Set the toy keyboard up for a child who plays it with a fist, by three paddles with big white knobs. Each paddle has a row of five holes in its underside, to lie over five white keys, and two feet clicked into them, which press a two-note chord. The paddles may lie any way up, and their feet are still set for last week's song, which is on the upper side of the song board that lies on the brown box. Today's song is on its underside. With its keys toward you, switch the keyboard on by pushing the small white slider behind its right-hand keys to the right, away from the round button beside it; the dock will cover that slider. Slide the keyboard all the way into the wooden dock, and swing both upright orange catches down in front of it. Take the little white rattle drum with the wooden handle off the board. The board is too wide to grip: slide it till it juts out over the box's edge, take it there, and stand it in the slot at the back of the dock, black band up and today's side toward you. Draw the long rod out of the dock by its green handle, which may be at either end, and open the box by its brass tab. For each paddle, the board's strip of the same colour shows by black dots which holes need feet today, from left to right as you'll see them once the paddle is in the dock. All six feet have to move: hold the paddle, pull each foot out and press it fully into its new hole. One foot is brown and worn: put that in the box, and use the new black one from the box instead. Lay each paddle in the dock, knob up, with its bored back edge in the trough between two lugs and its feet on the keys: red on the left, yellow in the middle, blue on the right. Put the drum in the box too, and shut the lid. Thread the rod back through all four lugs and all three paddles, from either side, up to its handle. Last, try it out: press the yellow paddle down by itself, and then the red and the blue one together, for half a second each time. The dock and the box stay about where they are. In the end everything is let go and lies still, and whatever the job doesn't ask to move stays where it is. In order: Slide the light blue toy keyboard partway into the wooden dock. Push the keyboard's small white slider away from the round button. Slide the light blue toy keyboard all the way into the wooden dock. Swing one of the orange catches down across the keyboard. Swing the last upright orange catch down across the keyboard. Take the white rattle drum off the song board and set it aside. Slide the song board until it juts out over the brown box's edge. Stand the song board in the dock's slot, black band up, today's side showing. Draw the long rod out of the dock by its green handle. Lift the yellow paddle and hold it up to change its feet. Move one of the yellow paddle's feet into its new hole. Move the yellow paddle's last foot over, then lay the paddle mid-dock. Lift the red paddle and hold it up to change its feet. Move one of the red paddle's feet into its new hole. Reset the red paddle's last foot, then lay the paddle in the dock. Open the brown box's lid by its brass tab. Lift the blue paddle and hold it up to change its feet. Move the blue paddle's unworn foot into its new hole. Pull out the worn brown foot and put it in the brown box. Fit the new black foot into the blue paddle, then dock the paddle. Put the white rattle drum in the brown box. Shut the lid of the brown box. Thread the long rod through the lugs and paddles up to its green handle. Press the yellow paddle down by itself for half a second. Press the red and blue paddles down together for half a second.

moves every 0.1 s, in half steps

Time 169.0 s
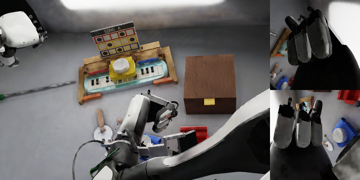C551 R488657340539591512523503403088 L385648410500600500569500573052

R530510509495524529500
R530510507495526529500
R530508507496524525500
R526508508497520521500
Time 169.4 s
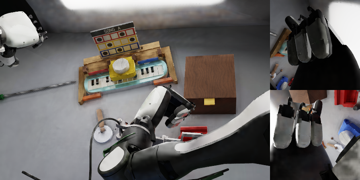C551 R492660340518598503504502400088 L385648410500600500569500573053

R521506507497516519500
R519504507499514516500
R519504507498514514500
R519504507498514514500
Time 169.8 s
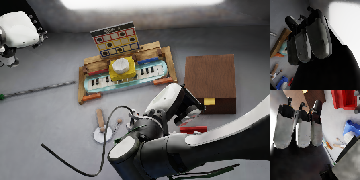C551 R495662340505600500495500400088 L385648410500600500569500573053

R517504507498514514500
R515500508499508506500
R511498506
R505498503
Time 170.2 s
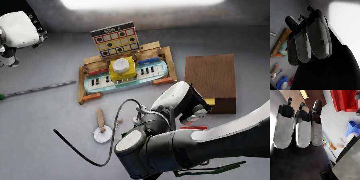C551 R496663341501600499491499400088 L385648410500600500569500573053

R503498504
R503498504
R503498504
hold
hold
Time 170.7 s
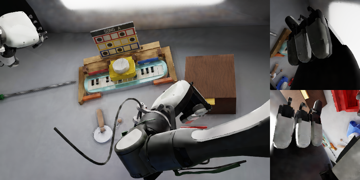C551 R497663341501600499490499400088 L385648410500600500569500573053

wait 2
R496518499
R492534499
R493540497
R489536496
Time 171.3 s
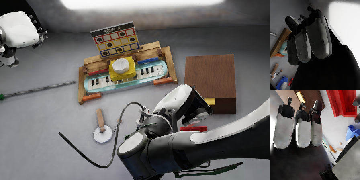C551 R497667342501600500489500401088 L385648410500600500569500573053

R491528497500496502500
R494524499
R496522499
R496520499
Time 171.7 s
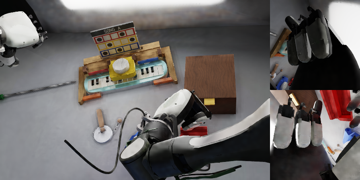C551 R497671342501600500490500400088 L385648410500600500569500573053

R496518499
R495516497
R495516497
R493512497500500500460
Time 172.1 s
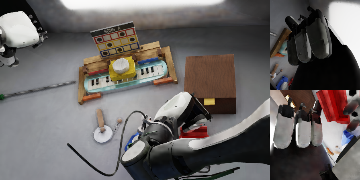C551 R496674342501600500490500400085 L385648410500600500569500573053

R495506497500500500460
R495504497500500500460
R497504496498498500460
R495502497498498500460
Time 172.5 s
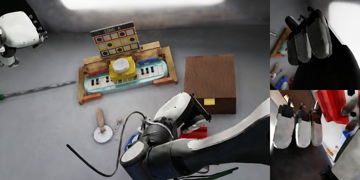C551 R496674342501600500490500400073 L385648410500600500569500573053

R498502498500500500460
hold
hold
hold
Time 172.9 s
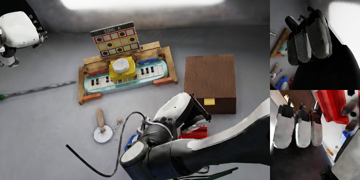C551 R496674342501600500490500400073 L385648410500600500569500573053

hold
R500472500 L518490489498506486510
R504442501 L537480479495512472510
R501448504 L527486481494508479508
R504442513505510515490 L516482485496506478506
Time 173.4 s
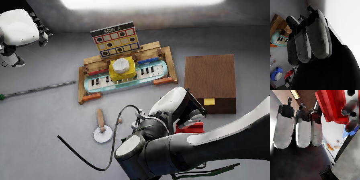C551 R494667341498600498491498400073 L391645407515599497573491568057

R500436510501516528490 L522476484497508472505
R498424513500516535490 L531472479494510465505
R499420516500516536490 L531472477494512466505
R500422514500518536490 L533474478494512466505
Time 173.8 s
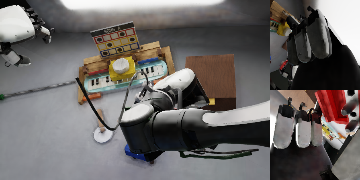C551 R492655343475597498482493402073 L399639402538592491574476563058

R502424512500520536490 L537476478494512466500
R500424512500518536490 L537478478494512466500
R500424512500518536490 L536478476494512466500
R498426513500518538490 L538480475494514466500
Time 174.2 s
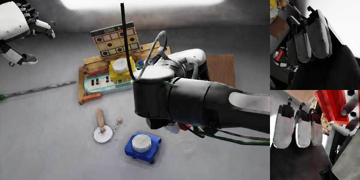C551 R490641345451587500473486405073 L407634398558580484571460559058

R498428514498518539490 L538480475494514466500
R493436517498518539490 L539480477494512466500
R485442521498520539490 L541480477494512466500
R480452526498520537490 L542480475494514466500
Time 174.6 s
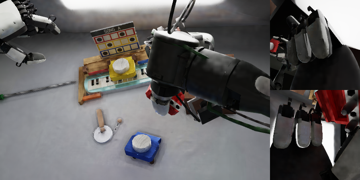C551 R487630347431572505468476408073 L414628393574563476564446555058

R474458529498518539490 L542482475494514466500
R465468532498516539490 L542482475494514465500
R459474533500514536490 L544482474494514465500
R454486538498514535490 L545482476494514466500
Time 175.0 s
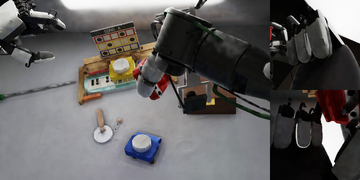C551 R480625354415551514465466413073 L422623389585542467553433552058

R448492539498514537490 L547484476494514466500
R446498540496514535490 L547482476494512465500
R446500540496514535490 L546482474494512465500
R445500544498514535490 L530494483496508478500
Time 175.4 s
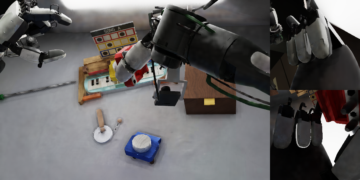C551 R469624362407528524465455418073 L430618384589520459541424551058

R444500542500512535490 L515504491497504492500
R444500542500512535490 L504506499
R444500542498512535490
R466502526499506520490
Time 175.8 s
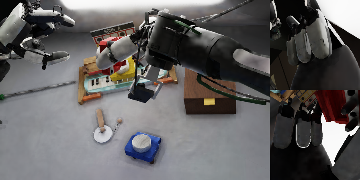C551 R459624369405506532470446422073 L432618383589517457540424551058

R469502521501504516490
R466500526500508522490
R468500528499508520490
R478502514500504512490
